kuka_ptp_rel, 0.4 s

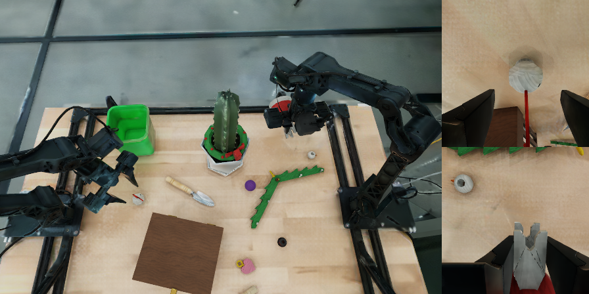R joints -50 105 84 -76 -7 -150, 229 -247 116, -17 0 -99, -16 99 3, 24. L joints 40 68 29 -40 30 -112, 54 253 59, -27 -45 -85, 86 -52 0, 52. Camera -149 -7 843, 40 -2 -91, -3 -100 1

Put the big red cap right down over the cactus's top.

R: PTP_REL {A1 -5.35, A2 -7.71, A3 6.00, A4 -3.82, A5 -15.32, A6 10.50}
R: GRIP(10.6)
L: GRIP(53.3)
